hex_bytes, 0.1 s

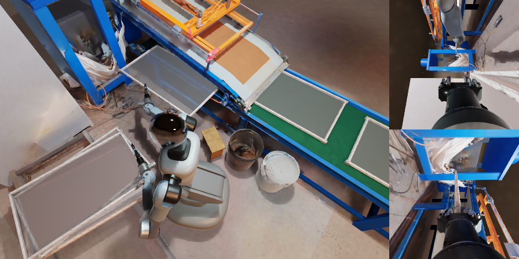R -471 1432 1365, -23 0 97, 0 -100 0, 26. L -477 1404 706, -52 0 85, 0 100 0, 51. Camera 1947, 0 85 52, 100 0 0

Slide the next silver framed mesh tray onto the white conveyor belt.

6FB80387E8037E37F5FFF8008008008008008007F4
